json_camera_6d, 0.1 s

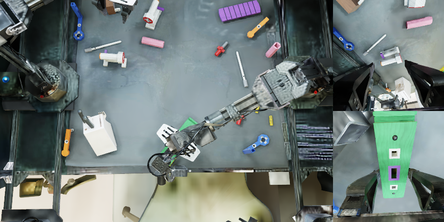R 46 110 1004, 4 13 99, -78 -62 11, 54. L -174 -317 930, -6 33 94, 92 39 -8, 62. Camera 1039, -1 -18 -98
{"right": {"position": [0.046, 0.110, 1.004], "rotation": [-0.627, 0.775, -0.078, -0.778, -0.618, 0.114], "gripper": 0.054}, "left": {"position": [-0.174, -0.317, 0.930], "rotation": [0.393, -0.858, 0.330, 0.918, 0.390, -0.080], "gripper": 0.062}}

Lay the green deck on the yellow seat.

{"right": {"position": [0.046, 0.110, 1.008], "rotation": [-0.628, 0.775, -0.078, -0.777, -0.618, 0.114], "gripper": 0.012}, "left": {"position": [-0.174, -0.316, 0.930], "rotation": [0.393, -0.858, 0.332, 0.917, 0.390, -0.079], "gripper": 0.062}}
